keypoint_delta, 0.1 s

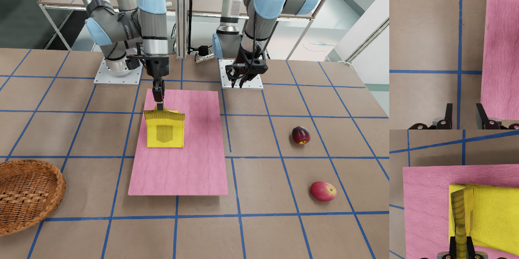R -98 484 372, 1 85 -52, -4 52 85, 12. L 208 487 506, 0 100 1, -100 0 -4, 28. Camera 706, 5 87 50, 100 -6 0

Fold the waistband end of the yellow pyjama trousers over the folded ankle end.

R495565574502469469503464443 L500500500504500500495500500
